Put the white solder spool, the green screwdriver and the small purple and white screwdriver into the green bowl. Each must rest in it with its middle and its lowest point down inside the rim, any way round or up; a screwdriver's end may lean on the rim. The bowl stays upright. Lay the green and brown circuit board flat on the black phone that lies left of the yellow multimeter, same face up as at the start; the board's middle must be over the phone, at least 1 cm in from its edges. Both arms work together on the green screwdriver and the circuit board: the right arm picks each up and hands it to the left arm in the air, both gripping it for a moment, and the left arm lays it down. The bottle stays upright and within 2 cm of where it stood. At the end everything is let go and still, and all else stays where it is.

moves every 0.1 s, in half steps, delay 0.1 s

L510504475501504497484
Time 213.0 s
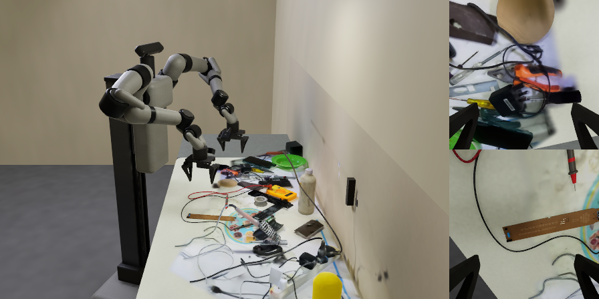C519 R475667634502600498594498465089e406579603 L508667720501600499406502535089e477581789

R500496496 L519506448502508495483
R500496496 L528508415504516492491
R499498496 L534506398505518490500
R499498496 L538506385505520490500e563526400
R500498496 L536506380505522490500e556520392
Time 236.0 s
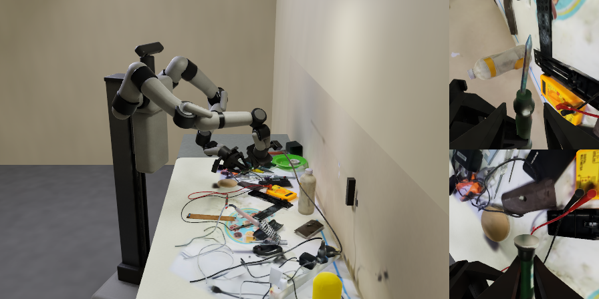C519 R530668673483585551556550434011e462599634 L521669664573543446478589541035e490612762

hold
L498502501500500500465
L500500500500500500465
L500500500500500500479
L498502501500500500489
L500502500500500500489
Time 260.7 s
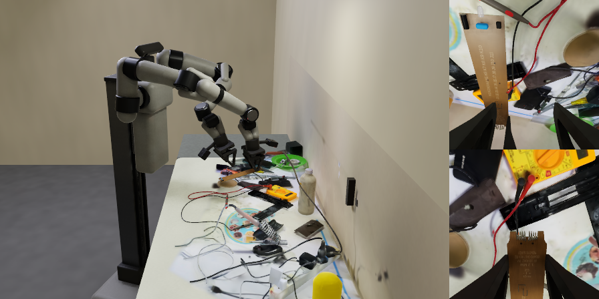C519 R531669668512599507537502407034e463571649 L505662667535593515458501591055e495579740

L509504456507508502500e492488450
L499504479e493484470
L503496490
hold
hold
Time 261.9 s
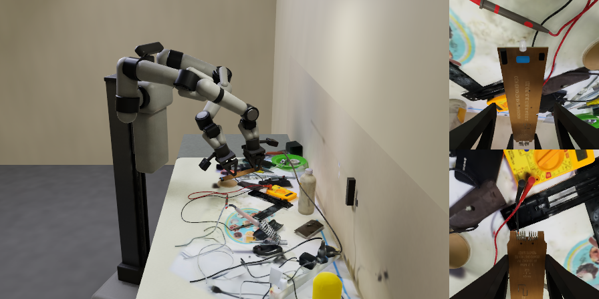C519 R531668669512599507537502407034e463571649 L506670659536591518462497593055e494582728

L510518503e497500493
L505512502
L504502499
hold
hold
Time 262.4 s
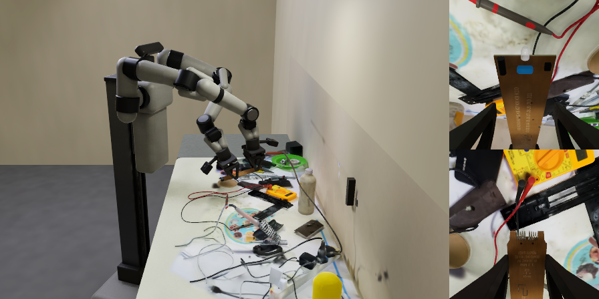C519 R531668669512599507537502407034e463571649 L508672660537591518462497592055e494583727

hold
L500500500500498500460
L500502500500500500460
L500500500500500500460
L502500499500500500468
L501500502500500500468
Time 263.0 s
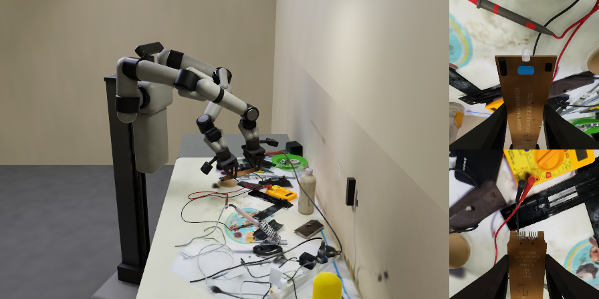C519 R531668669512599507537502407034e463571649 L508672660537591518462497592034e494583727

L501500502500500500468
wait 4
R500500500500500500517
R500500500500500500517
R500500500500500500516
hold
hold
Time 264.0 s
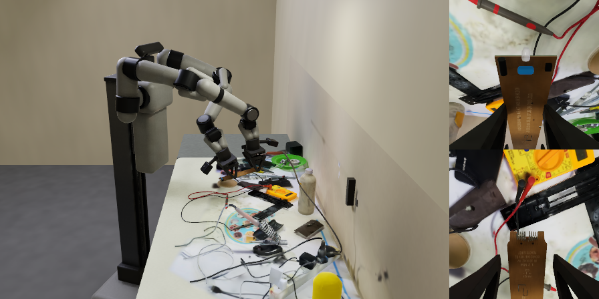C519 R531668669512599507537502407049e463571649 L508672660537591518462497593034e494583727

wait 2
R500486494
R500470487
R507464461 L500500504
R509468437 L500502506
R512480406 L499500530501504502490
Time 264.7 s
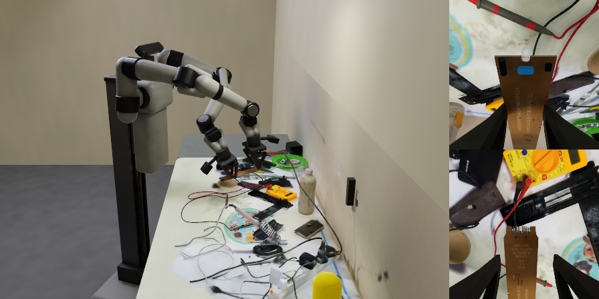C519 R532664666512599508538503408049e461568649 L508672660537591518462497593034e494582728

R513486386 L496500553501506502490
R496494375 L509502582501510504490
R481500375 L522502594500512504490
R473502386 L553500591498512505490
R472498402 L576500578498512505490
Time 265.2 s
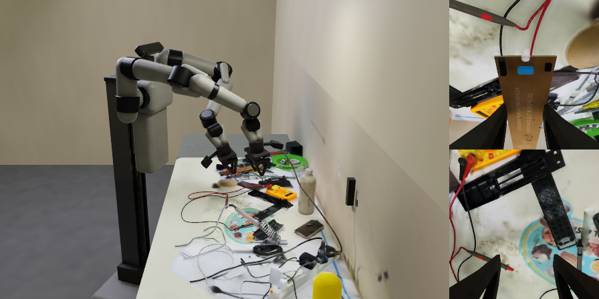C519 R532662640512599508538503408049e458567642 L508673676534593514471496596034e495578742

R476498430e475496460 L607500558497514503490
R481500454e480500469 L627498543499514503490
R490502485 L633500536499514503490
R490508497 L624506535498514505490
R493508505 L615522540498514507490
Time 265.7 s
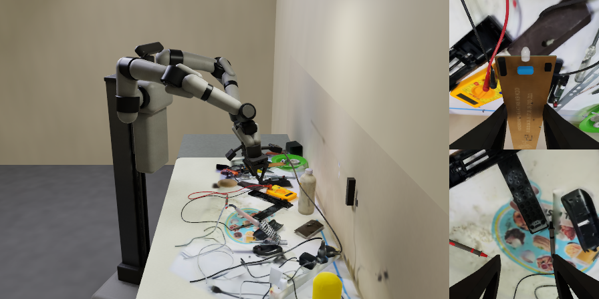C519 R529660626514599507537501407049e453565636 L539674689531595507485497599034e494577754

R493506505 L610534542498514505490
R494506502 L584546537500514504490
R494506502 L559554527500514506490
R496504501 L533546513500512506490
L521536509500508504490
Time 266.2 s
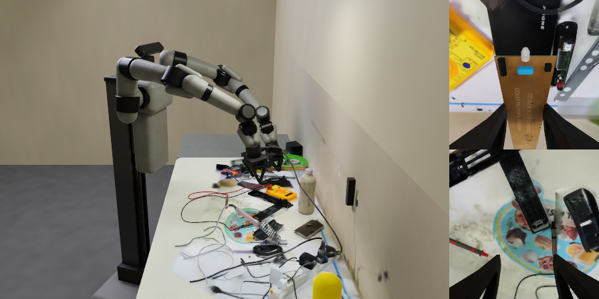C519 R529661626513599507537502407049e453566636 L560682699528596504494497600034e496584751

L504520500
L500508494
L498500494
L498500494
L499500496
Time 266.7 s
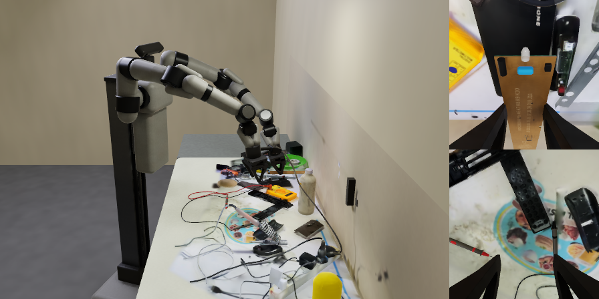C519 R528661626513599507537502407049e453566635 L562685700527596503496498600034e497587749

hold
hold
hold
hold
hold
